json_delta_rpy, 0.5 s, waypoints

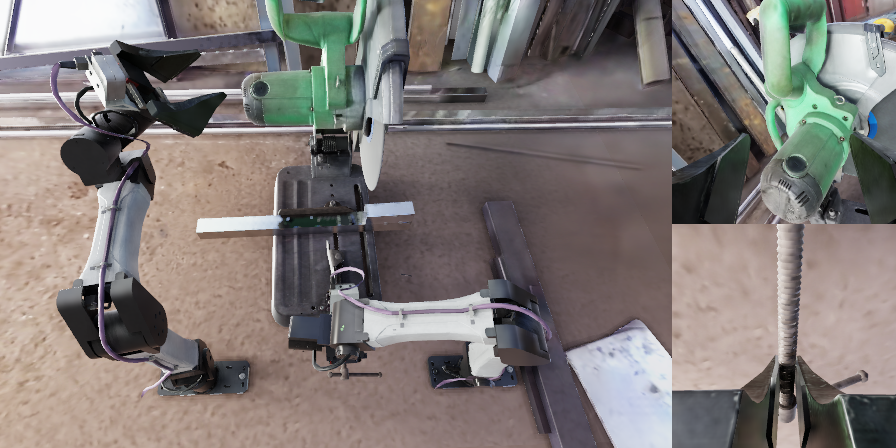R 32 -8 80, 22 1 -97, 4 -100 0, 12. L 376 215 529, 38 -81 44, -80 -53 -29, 81. Camera -121 23 910, 50 -2 -86, -3 -100 1

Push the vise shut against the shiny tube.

{"right": {"position": {"x": 61.7, "y": 1.9, "z": 0.0}, "rotation": {"roll": -0.1, "pitch": -2.1, "yaw": -0.1}, "grip": 0.00}, "left": {"position": {"x": 2.3, "y": 0.3, "z": -1.3}, "rotation": {"roll": -0.1, "pitch": 0.8, "yaw": 0.1}, "grip": 0.92}}
